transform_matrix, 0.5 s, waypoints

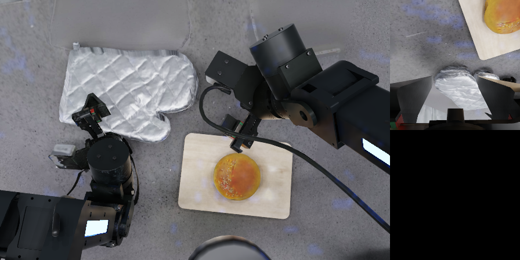R 374 -97 127, 27 29 -92, -71 70 1, 68. L 444 154 49, 87 9 -48, -47 -6 -88, 82. Camera 240 16 723, 18 -5 -98, -25 -97 0
right matrix: -0.648 -0.711 0.273 0.374 -0.649 0.703 0.290 -0.097 -0.398 0.011 -0.917 0.127; gripper: 0.068
left matrix: 0.111 -0.472 0.875 0.444 -0.994 -0.061 0.093 0.154 0.009 -0.880 -0.476 0.049; gripper: 0.082

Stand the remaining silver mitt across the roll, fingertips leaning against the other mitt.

right matrix: -0.649 -0.710 0.273 0.374 -0.648 0.704 0.291 -0.097 -0.398 0.012 -0.917 0.127
left matrix: 0.102 -0.420 0.902 0.444 -0.995 -0.044 0.092 0.155 0.001 -0.906 -0.422 0.053; gripper: 0.008
